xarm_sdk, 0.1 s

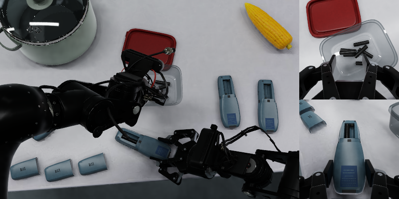R 283 -3 24, 27 76 -59, 93 -37 -6, 52. L 447 33 52, 43 -17 -89, -37 -93 0, 59. Camera 147 11 877, 30 1 -95, 2 -100 -1
right.set_servo_cartesian([282.7, -3.1, 24.2, -174.6, -53.5, 63.9])
right.set_gripper_position(508)
left.set_servo_cartesian([446.6, 33.1, 52.2, -179.7, -27.3, -21.6])
left.set_gripper_position(572)

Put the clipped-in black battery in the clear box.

right.set_servo_cartesian([284.3, 1.3, 47.6, -166.2, -53.5, 56.1])
right.set_gripper_position(117)
left.set_servo_cartesian([442.3, 46.6, 86.4, -179.6, -28.5, -21.3])
left.set_gripper_position(580)
